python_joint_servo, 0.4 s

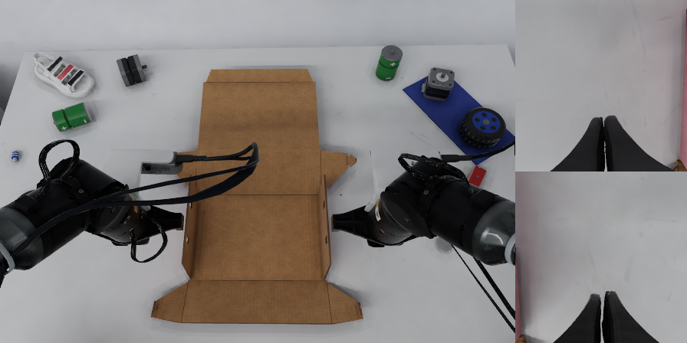R joints 34 90 -51 -9 46 39, 258 -156 76, 21 -1 -98, -1 -100 1, 0. L joints -27 85 -48 6 46 -33, 259 187 76, 21 1 -98, 1 -100 0, 0. Camera 5 1 706, 49 2 -87, 1 -100 -2
right.servo_j([0.590, 1.564, -0.886, -0.158, 0.802, 0.680])
right.gripper.move(0.000)
left.servo_j([-0.478, 1.488, -0.843, 0.100, 0.810, -0.573])
left.gripper.move(0.000)

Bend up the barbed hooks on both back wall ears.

right.servo_j([0.466, 1.691, -1.035, -0.196, 0.702, 0.575])
left.servo_j([-0.363, 1.630, -0.993, 0.122, 0.696, -0.469])
